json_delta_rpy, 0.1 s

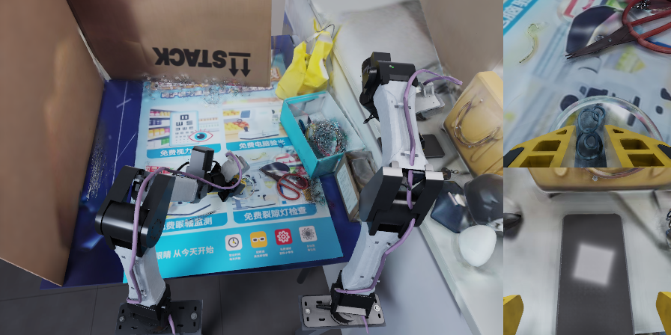R 364 -404 266, 2 -73 -69, -100 -5 2, 94. L 377 19 29, 39 -69 -61, -87 -50 1, 19. Camera -114 12 837, 56 -3 -83, -4 -100 1

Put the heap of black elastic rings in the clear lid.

{"right": {"position": {"x": 0.0, "y": -0.8, "z": -2.2}, "rotation": {"roll": 0.1, "pitch": 0.5, "yaw": 0.0}, "grip": 1.00}, "left": {"grip": 0.35}}
